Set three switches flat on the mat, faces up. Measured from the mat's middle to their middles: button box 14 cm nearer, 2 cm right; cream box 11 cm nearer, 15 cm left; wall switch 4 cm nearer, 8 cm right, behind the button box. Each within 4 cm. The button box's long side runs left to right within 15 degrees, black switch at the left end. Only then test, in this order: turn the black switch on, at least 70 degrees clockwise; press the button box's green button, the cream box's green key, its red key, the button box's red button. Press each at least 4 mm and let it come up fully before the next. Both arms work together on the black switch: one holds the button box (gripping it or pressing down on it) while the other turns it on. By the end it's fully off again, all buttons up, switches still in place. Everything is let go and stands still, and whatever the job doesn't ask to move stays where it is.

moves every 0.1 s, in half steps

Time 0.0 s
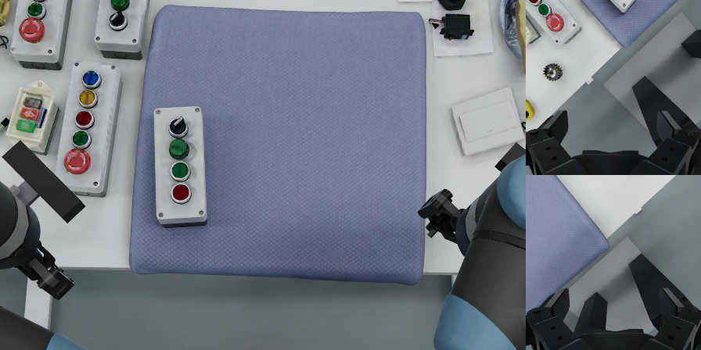C574 R558738294499600500573500432085 L432737295499600500571501430085

R485504506500496500500
R471510512500492500500
R435522529500482500500
R411532539500476500500
R378544552500468500500
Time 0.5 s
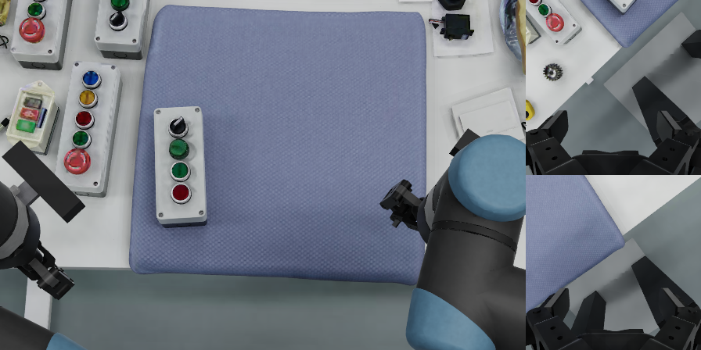C574 R548741298500600500579500439085 L432737295499600501571501430085

R366548555500466500500
R359552558498464500500
R361550558498464500500
R363550558498464500500
R361550560500462500500
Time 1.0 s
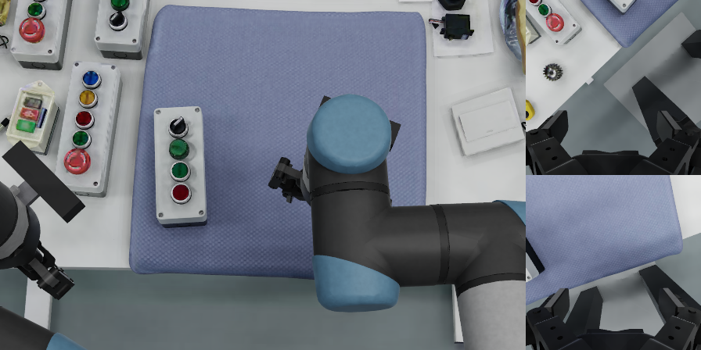C574 R515752313499600500594500465085 L432737295499600501571501430085

R361550560500462500500
R359550560500462500500
R361550558500464498500
R359550558500464498500
R372546555500466498500
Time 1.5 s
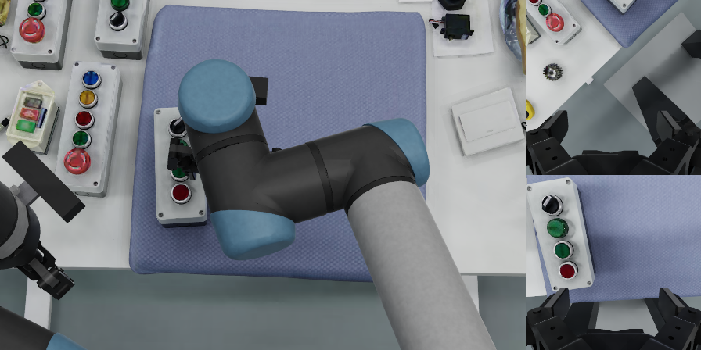C574 R484763326500600500600500493085 L432737295499600501571501430085

R382542551500468500500
R416532536500476500500
R439524523498484500500
R473512508498494500500
R488506502
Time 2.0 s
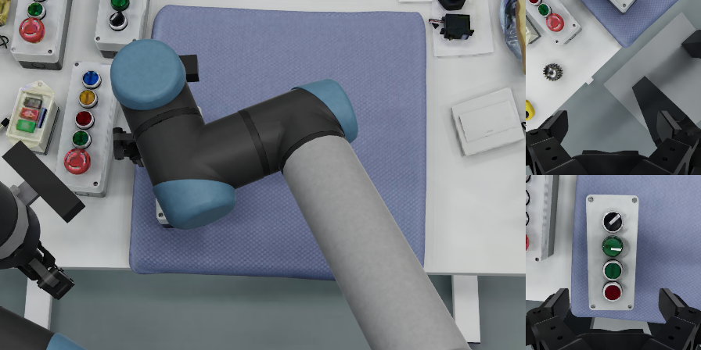C574 R469768333500600500600500507085 L432737295499600501571501430085

R500504498
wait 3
R499512504
R498522512
R495550523
R494570531500502500500
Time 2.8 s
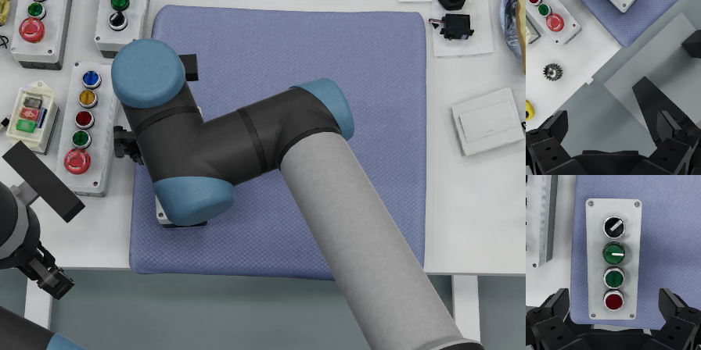C574 R468773336500600500600500507085 L432737295499600501571501430085

R495584523
R500586512
R502574500
R502562500
R502546500
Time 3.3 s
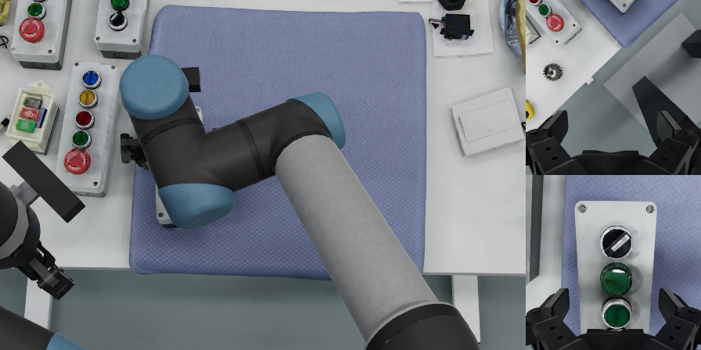C574 R467789338500600500600500506085 L432737295499600501571501430085

R502542500
R502526498
R502514498
R502504498
R502504500
R502504500
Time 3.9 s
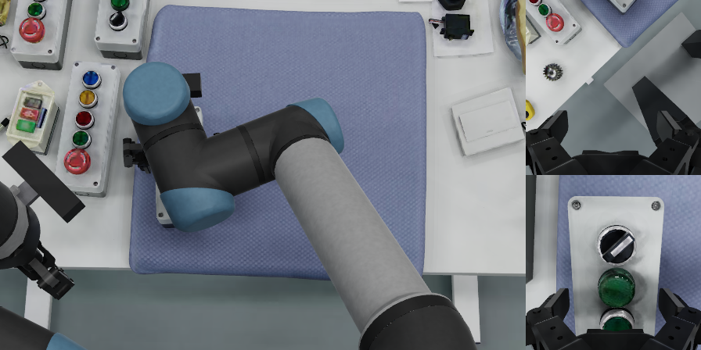C574 R467793338500600500600500506085 L432737295499600501571501430085

hold
hold
hold
R500500500500500500460
R500500500500500500460
R500500500500500500460
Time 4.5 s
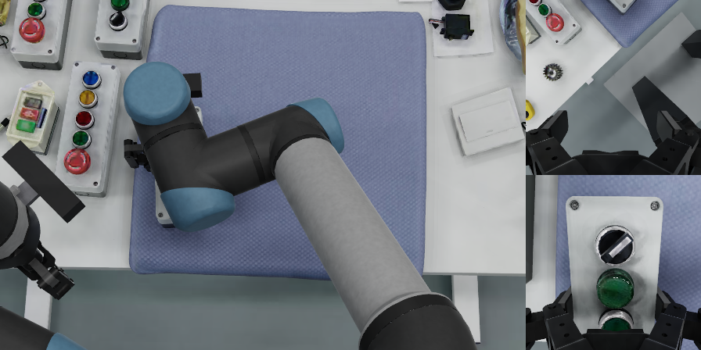C574 R468793338500600500600500506067 L432737295499600501571501430085

R500500500500500500460
R500498500500500500460
R500498500500500500460
R500482500
R500466500
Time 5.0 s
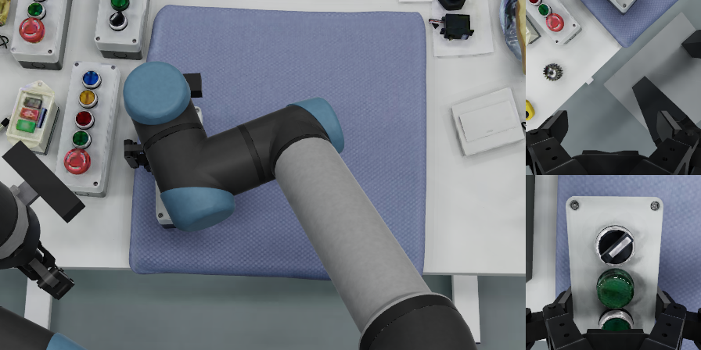C574 R468792338500600500600500506067 L432737295499600501571501430085

R523446491500478500490
R546436481502454500490
R580452466502420500490
R599474460502402500490
R613492454500390500490
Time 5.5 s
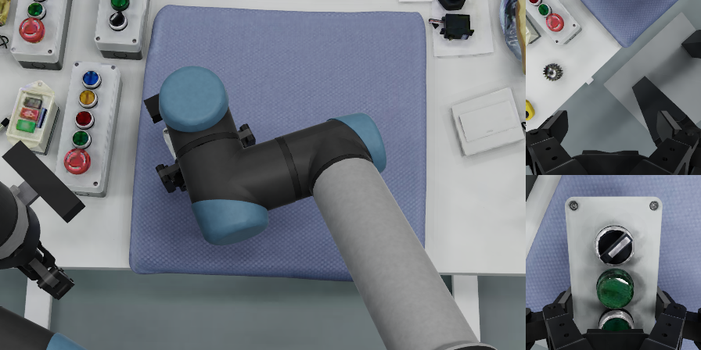C574 R482784331501600499585500553067 L432737295499600501571501430085

R613492454500390502490
R613492454502390502490
R613494454502388502490
R601504459502400500490
R588518463502412500490
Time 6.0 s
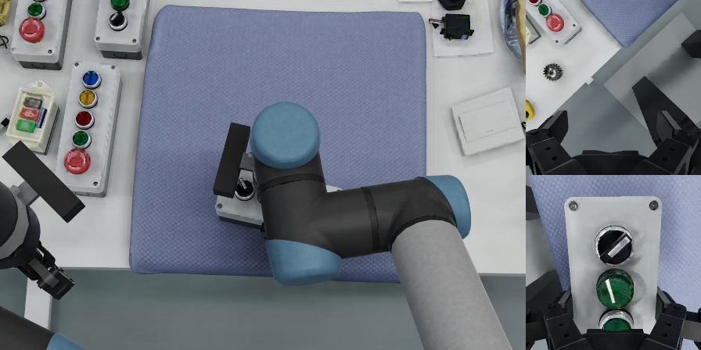C574 R506785321500600499518501598068 L432737295499600501571501430085

R554532480502450500490
R525536492502476500490
R502522502
R500508500
hold
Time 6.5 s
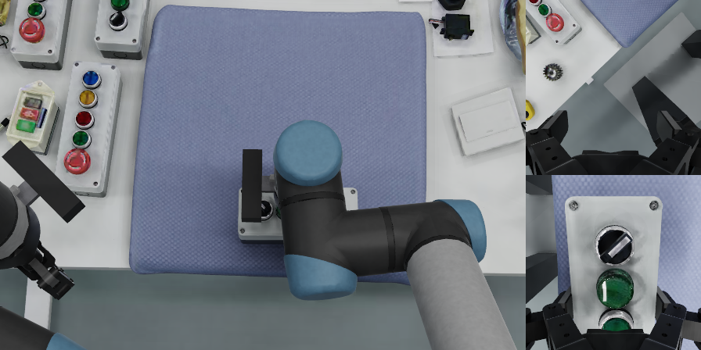C574 R511791319500600500502500600067 L432737295499600501571501430085

hold
R500504502
R500510502
R500516502
R500516500
R500512500
R500506500
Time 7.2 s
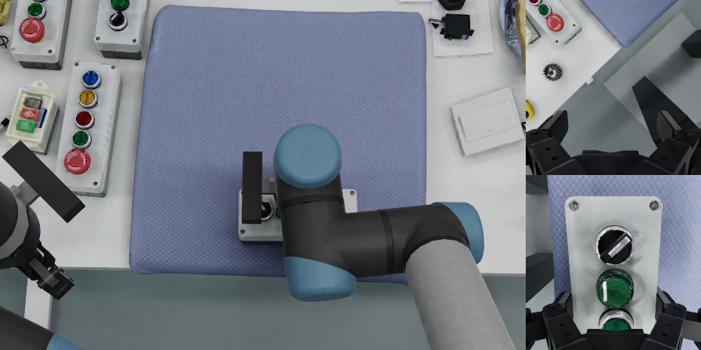C574 R511793319500600500502500600067 L432737295499600501571501430085

hold
hold
hold
R500500500500500500518
R500500500500500500518
R500500500500500500518
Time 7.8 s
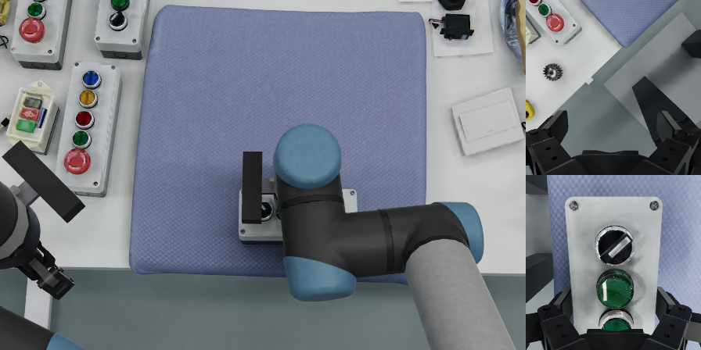C574 R511793319500600500502500600079 L432737295499600501571501430085

R500498500500500500512
R500484500 L495508511500498500500
R500470500 L491518523500494500500
R500434500 L479540553500486500500
R500406502 L472556575500480500500
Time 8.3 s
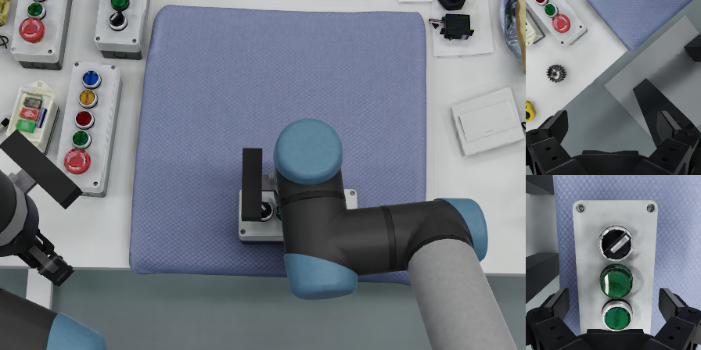C574 R511787319500600500502500600085 L430741300499600501575501434085

R533400522500496500500 L462576600500474500500
R568416541500492500500 L459584609500472500500
R608458563500488500500 L454590618500470498500
R621484570502486502500 L454586618500470498500
R630504574502486502500 L454586620500470498500
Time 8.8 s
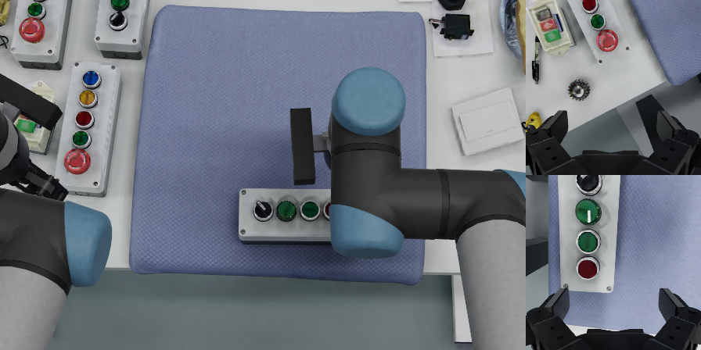C574 R530775330500600500494500600085 L421760325500600500587500452085

R629504572502484500500 L456586619500470500500
R630504574500486500500 L456586619500470500500
R630506574500484500500 L456586619500470500500
R630506574500486500500 L459578611500472500500
R629508572500484500500 L462572600500476500500
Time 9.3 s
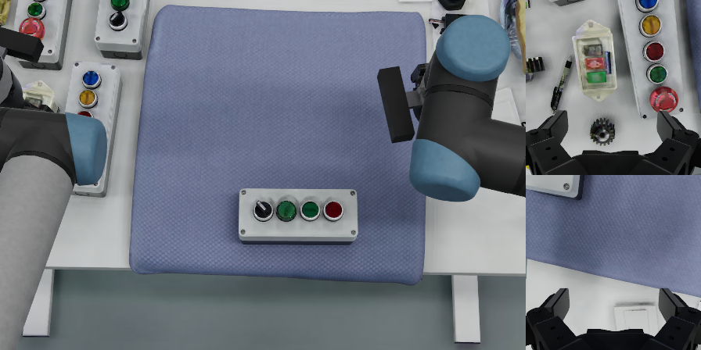C574 R558777346500600500482500598085 L412779350500600499596500472085

R630508574500486500500 L472550573502482500500
R630510574500484500500 L479536551502488500500
R619536568500486500500 L491514523502494500500
R610564561500488500500 L496506513
R572592540500492500500 L499498504
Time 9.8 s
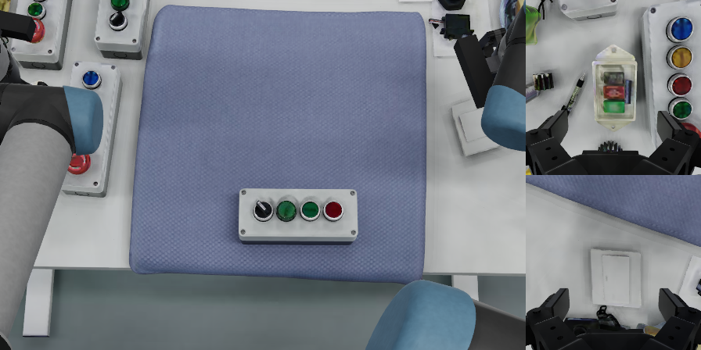C574 R585785361500600500472500596085 L408785358500600500598500479085

R544600524 L499498504
R513582506
R507560503
R502528500
R502514500
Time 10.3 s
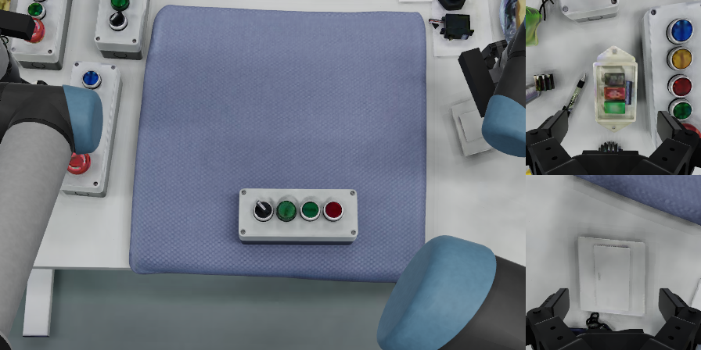C574 R588799363500600500471500596085 L408785358500600500598500479085

hold
hold
hold
R505514491507502503493 L503510506500498500482
R510526484513502506493 L507520509500498500482
R510548484515504506494 L508538511500498500482
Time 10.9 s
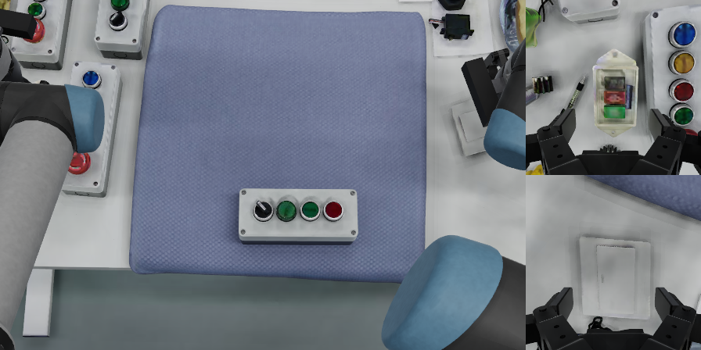C574 R589802361498600505472495596078 L409787360500600500598500480069

R509556491510502503500 L510548511
R503550495 L505554505
R502532498 L504552501
R500520500 L501544496
R500518500 L503538495
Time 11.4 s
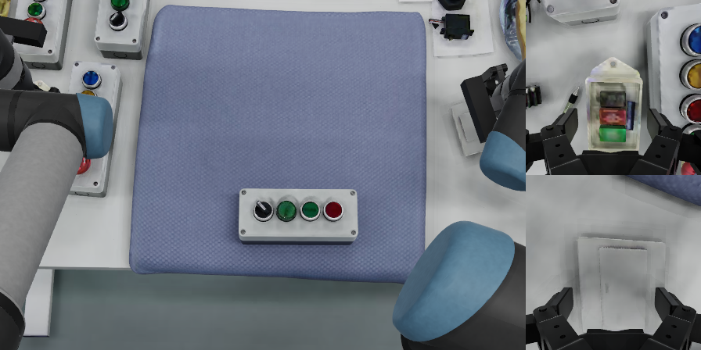C574 R590811360498600508473492596078 L409797361500600501598500480067

R500512500 L503522495
R498506500 L501512496
L501504496
L501504496
L501504496
L501504496
hold
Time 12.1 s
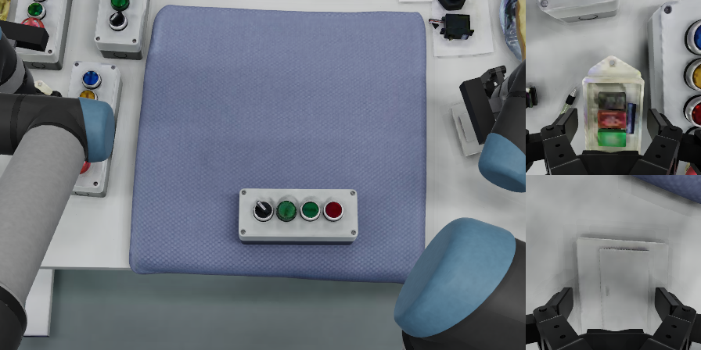C574 R590812360498600508473492596078 L409799361500600500598500480067

hold
hold
hold
R500500500500500500478 L502500500500500500460
R500498500500500500478 L502500500500500500460
R500498500500500500480 L500498500500500500460
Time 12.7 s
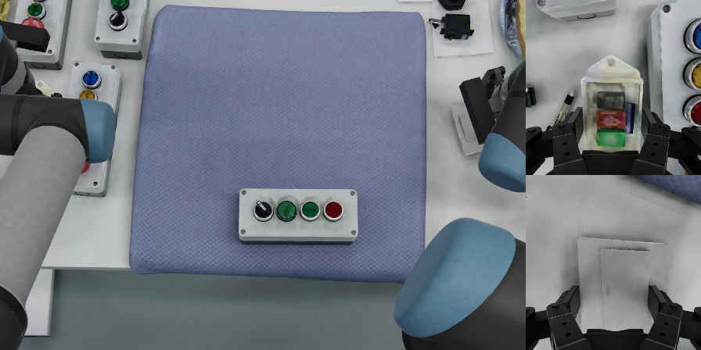C574 R590812360498600508473492596063 L410799360500600500598500480052

R500498498500500500493 L500498500500500500460
R500498500500500500493 L500498500500500500460
R500498500502500500493 L500498500500500500460
hold
R502496500
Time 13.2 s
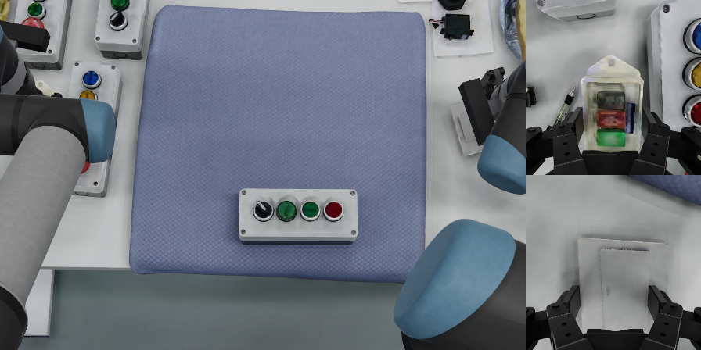C574 R590812360498600508473491596063 L410799360500600500598500480052

R502496500
R502496500
hold
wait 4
R500486500500500500460 L500484502
R500472500 L500468502
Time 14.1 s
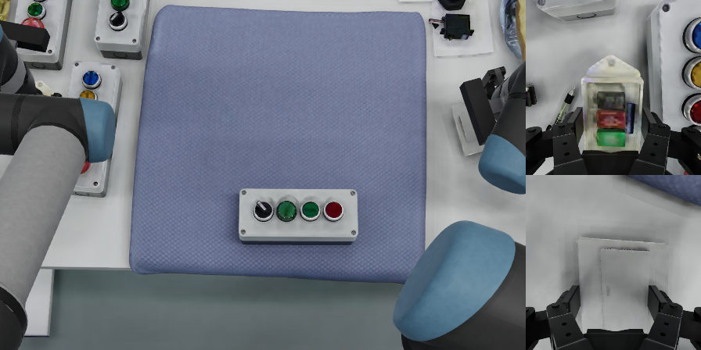C574 R590810360498600509473491596063 L410798360500600500598500480052

R500434502 L500428502
R500408502 L500398502
R496374503500498500490 L502364502
R492362499500494500490 L504350501
R452374493500472500490 L544374480502496500490
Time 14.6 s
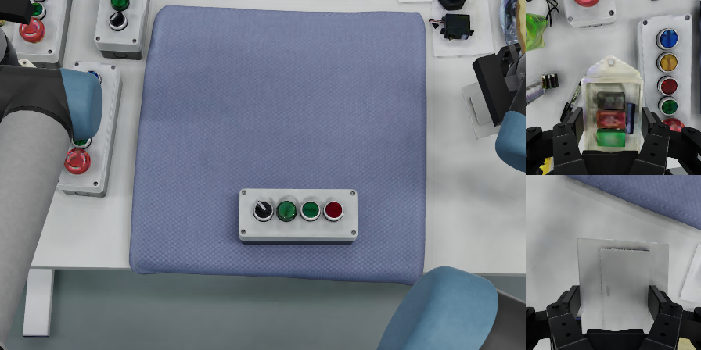C574 R589787359497600508470491595063 L410774359500600499598500480052

R417400484500450500490 L583408458502492500490
R375448475500426500490 L622456434502488500490
R363476471500418500490 L630478431502488500490
R352500469500412500490 L635496426500488500490
R352500469500414500490 L635498426500488500490
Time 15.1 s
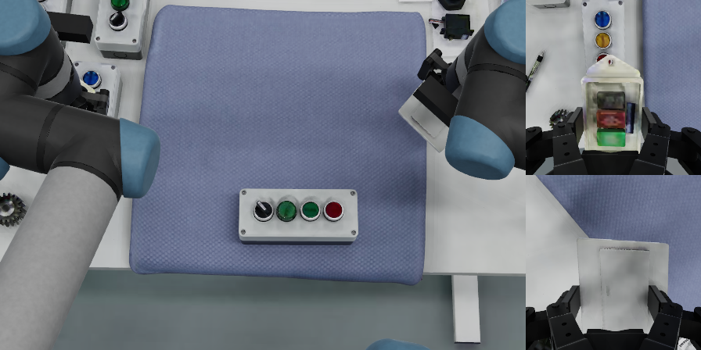C574 R562778354493600505423491564063 L436765345500600499599500489052

R352500467500412500490 L635496426502488500490
R352500467500414500490 L635498426502488500490
R364524469500420500490 L628518431502488498490
R375550471500426500490 L620540434500488498490
R421586481498454500490 L577578457500492500490
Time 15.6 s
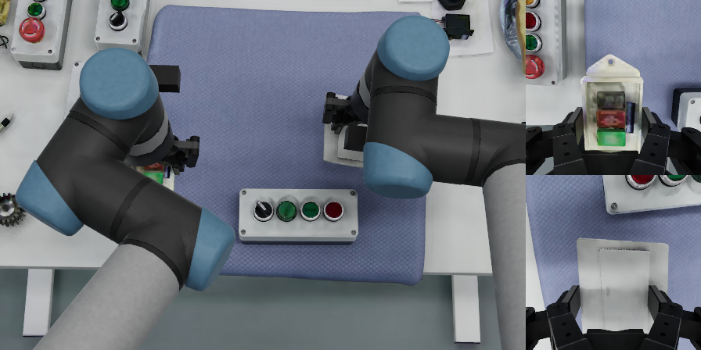C574 R532782347491600501401491507063 L464770330500600499600500498052

R458602490498476500490 L540600480
R492590497 L506592497
R495564497 L502566500
R498530498 L500528500
R498516498 L500514502
